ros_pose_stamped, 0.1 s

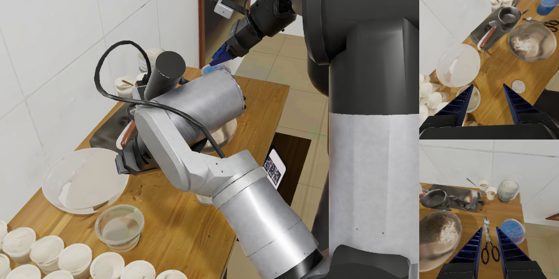R 361 -246 132, 74 16 -66, 23 -97 2, 33. L 309 154 127, 49 -38 -78, -68 -73 -8, 73. Camera 0 586 636, 31 -69 -65, -91 -41 0
right_pose: {position: {x: 0.3609, y: -0.2457, z: 0.1323}, orientation: {x: -0.903, y: -0.112, z: -0.413, w: 0.038}}
right_gripper: {position: 0.0330}
left_pose: {position: {x: 0.3090, y: 0.1543, z: 0.1270}, orientation: {x: 0.874, y: -0.359, z: 0.317, w: 0.086}}
left_gripper: {position: 0.0731}

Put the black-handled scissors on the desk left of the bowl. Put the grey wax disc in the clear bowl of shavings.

right_pose: {position: {x: 0.3498, y: -0.2479, z: 0.1180}, orientation: {x: -0.915, y: -0.122, z: -0.383, w: 0.037}}
right_gripper: {position: 0.0328}
left_pose: {position: {x: 0.2877, y: 0.1426, z: 0.1141}, orientation: {x: 0.861, y: -0.404, z: 0.293, w: 0.096}}
left_gripper: {position: 0.0721}
